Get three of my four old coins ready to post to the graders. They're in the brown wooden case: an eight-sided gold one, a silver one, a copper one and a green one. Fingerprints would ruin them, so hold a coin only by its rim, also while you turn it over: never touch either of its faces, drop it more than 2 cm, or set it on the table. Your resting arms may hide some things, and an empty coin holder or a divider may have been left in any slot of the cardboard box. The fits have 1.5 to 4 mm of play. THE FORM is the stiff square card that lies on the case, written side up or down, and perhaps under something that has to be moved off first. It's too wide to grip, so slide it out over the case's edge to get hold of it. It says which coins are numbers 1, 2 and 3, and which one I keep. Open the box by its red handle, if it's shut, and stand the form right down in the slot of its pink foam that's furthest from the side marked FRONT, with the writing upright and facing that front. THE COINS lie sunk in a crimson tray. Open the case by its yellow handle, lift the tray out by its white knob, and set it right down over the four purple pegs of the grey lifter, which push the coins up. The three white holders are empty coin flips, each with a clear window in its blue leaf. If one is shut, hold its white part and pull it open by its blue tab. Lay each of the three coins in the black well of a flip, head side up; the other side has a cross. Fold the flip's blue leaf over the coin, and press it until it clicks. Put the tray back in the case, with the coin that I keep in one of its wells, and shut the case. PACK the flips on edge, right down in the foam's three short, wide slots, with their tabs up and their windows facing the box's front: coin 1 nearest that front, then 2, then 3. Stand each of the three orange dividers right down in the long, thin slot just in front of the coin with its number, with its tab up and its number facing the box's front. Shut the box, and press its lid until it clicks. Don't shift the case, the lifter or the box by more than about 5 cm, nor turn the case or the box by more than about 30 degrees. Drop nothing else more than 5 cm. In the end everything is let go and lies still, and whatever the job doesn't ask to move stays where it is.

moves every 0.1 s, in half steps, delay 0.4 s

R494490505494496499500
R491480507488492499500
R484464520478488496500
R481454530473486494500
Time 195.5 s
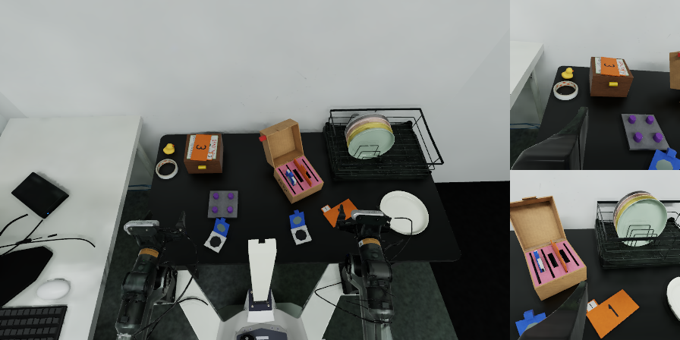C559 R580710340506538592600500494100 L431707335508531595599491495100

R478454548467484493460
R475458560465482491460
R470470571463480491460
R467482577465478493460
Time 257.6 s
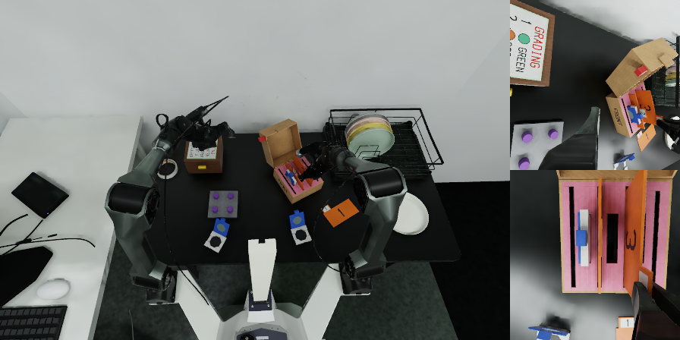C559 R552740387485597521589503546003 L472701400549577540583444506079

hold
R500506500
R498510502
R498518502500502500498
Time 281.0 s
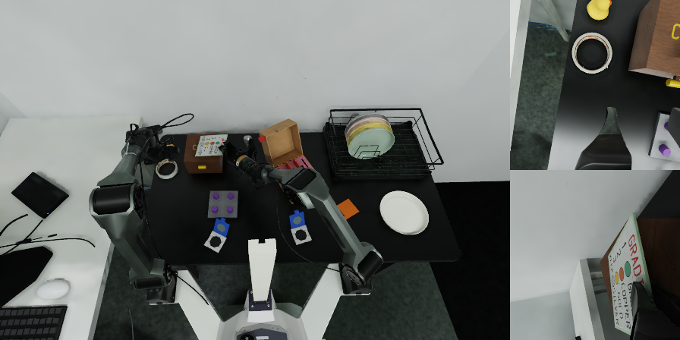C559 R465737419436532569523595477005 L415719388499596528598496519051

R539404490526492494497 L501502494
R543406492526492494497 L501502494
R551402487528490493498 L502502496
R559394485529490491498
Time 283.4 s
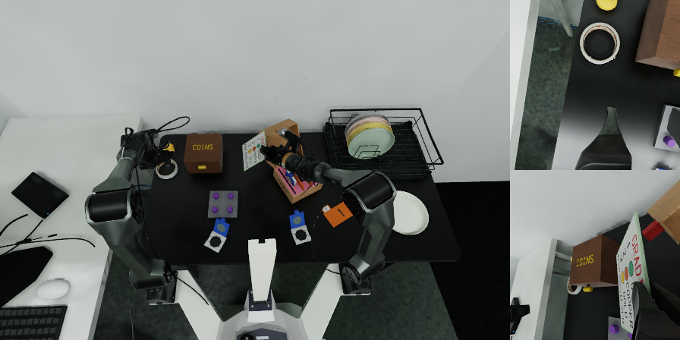C559 R509712398443550565570571508003 L414719385498596526598497519051

R560484480516482474498
R549486483512484481498
R553492487512482479498
R557498487514480475498
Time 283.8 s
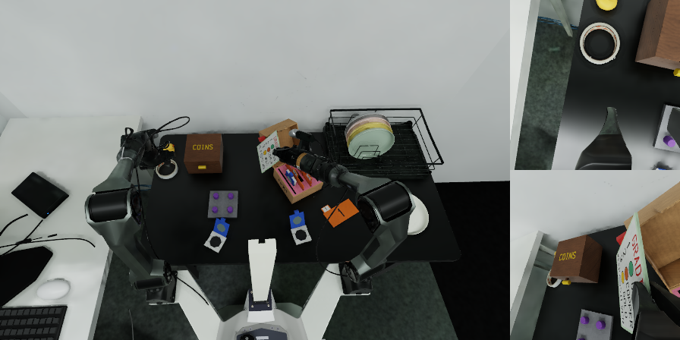C559 R521709396447554565580558518003 L414719385498596526598497519051

R541498486510482481498
R541502488512480479498
R547506490512476477498
R533504491510480483498
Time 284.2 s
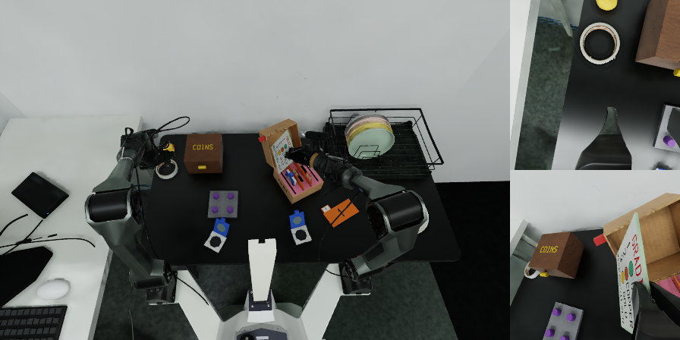C559 R534708395453558567587541526003 L414719385498596526598497519051

R536510495510478479498
R542516498512476475498
R532514497510480481498
R530526501508480481498
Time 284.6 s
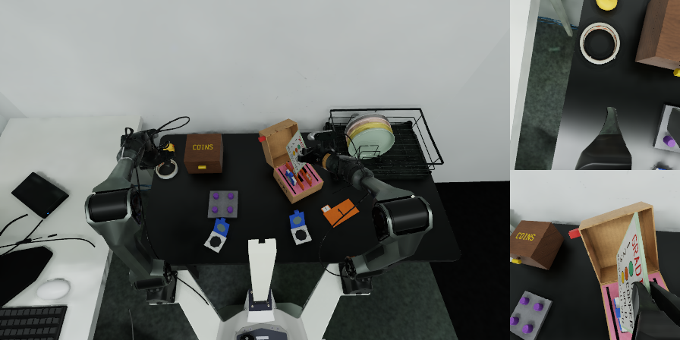C559 R545709395458561567591525534003 L414719385498596526598497519051

R526536504507480483498
R516534503505484489498
R502536500504486498498
R490538499502490504498
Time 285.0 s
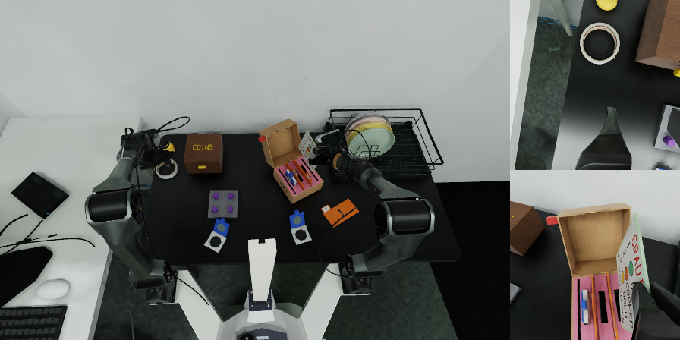C559 R554710396463563569590507542003 L414719385498596526598497519051

R486538497501490506498
R486532497501492508498
R484522497501494508498
R482516498503494510498
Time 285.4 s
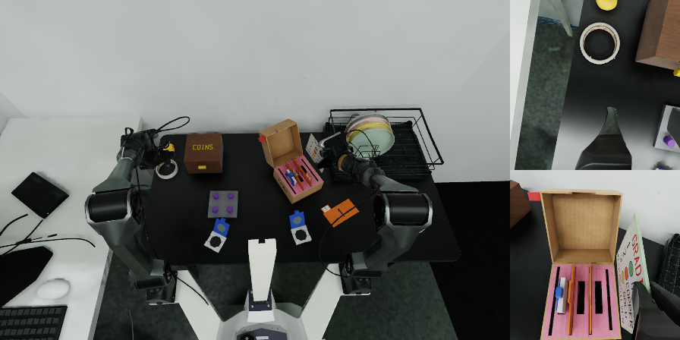C559 R559717397466565568588498547003 L414719385498596526598497519051

R480514498503494510498
R480516498501494512498
R482516500501496512498
R482516500501496512498
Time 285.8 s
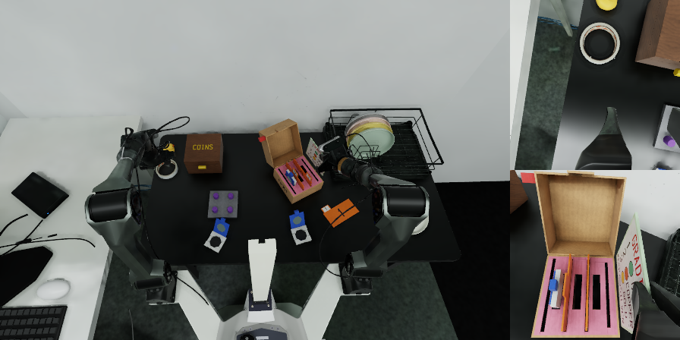C559 R560721397466566567588496548003 L414719385498596526598497519051

R480508498503496512498
R480502498503496512498
R480498498503496512498
R480496500503496512498
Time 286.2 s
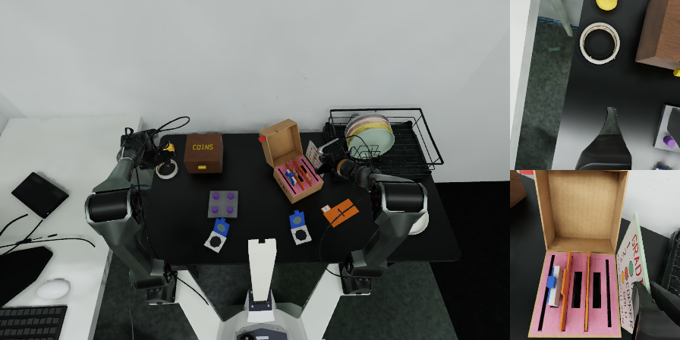C559 R560725397466566567587496548003 L414719385498596526598497519051

R480498500503496512498
R480498498503496512498
R484496499503496508498
R490496499
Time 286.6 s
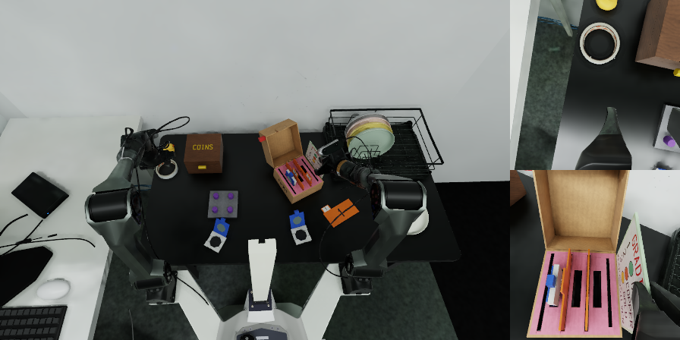C559 R560725397466566567587496548003 L414719385498596526598497519051

R494498501
hold
hold
hold
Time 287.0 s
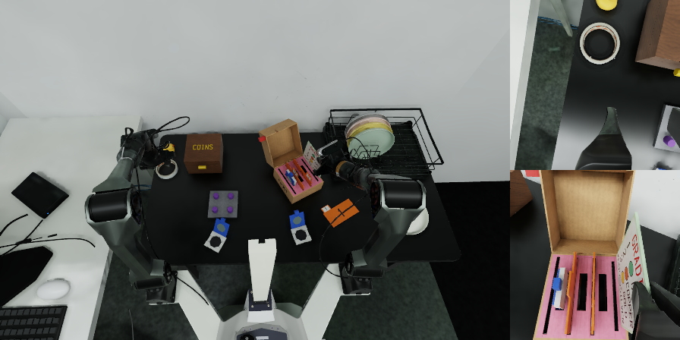C559 R558725397462564567587499550003 L414719385498596526598497519051

hold
R498500498498502502498
R496502496496502502498
R496504496494504503498
R498508498494504503498
R500510498
R500510498
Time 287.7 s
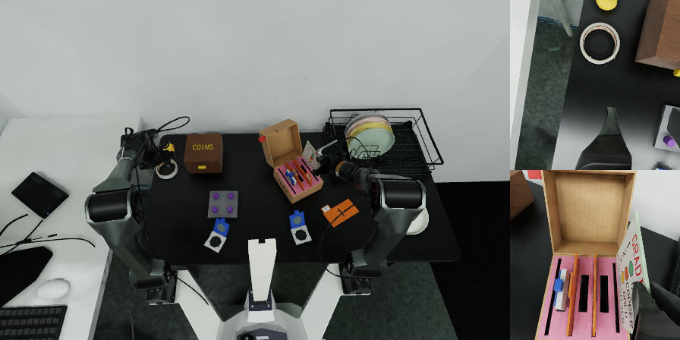C559 R557725397462563567587500549003 L414719385498596526598497519051

R500508500
R500506500
R500504500
hold
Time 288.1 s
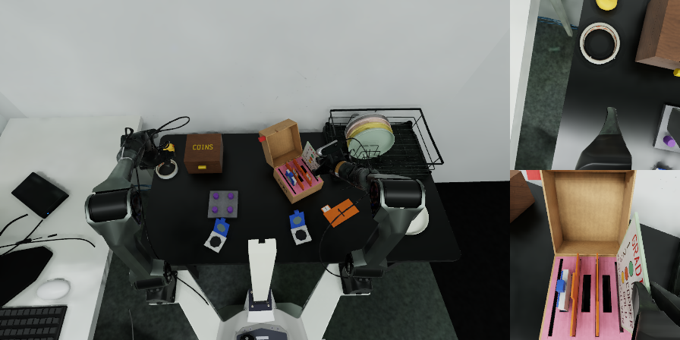C559 R557726397462564567588503548003 L414719385498596526598497519051

hold
hold
hold
hold
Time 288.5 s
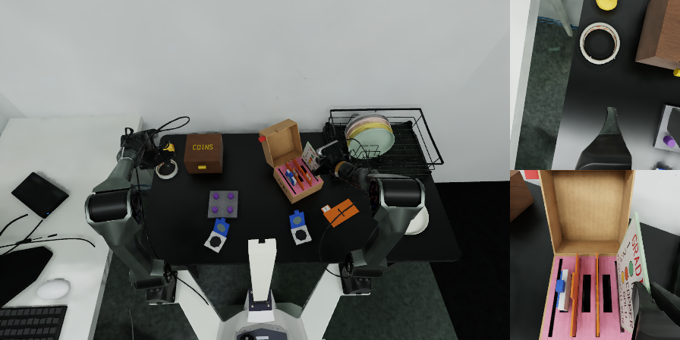C559 R557726397462564566588503548003 L414719385498596526598497519051

hold
hold
hold
R500502500
hold
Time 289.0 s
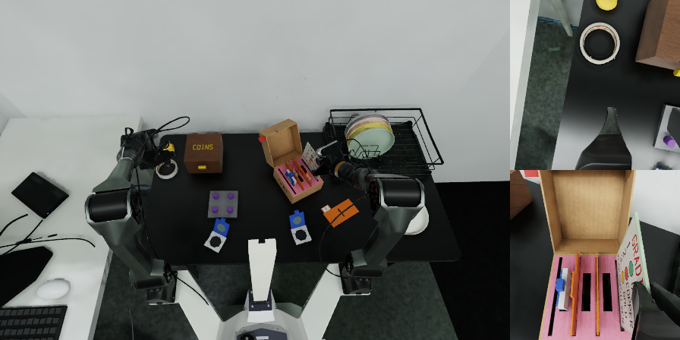C559 R557727396462565566588503548003 L414719385498596526598497519051

R500508500
R498512500
R498514500
R498514498
R498508498
hold
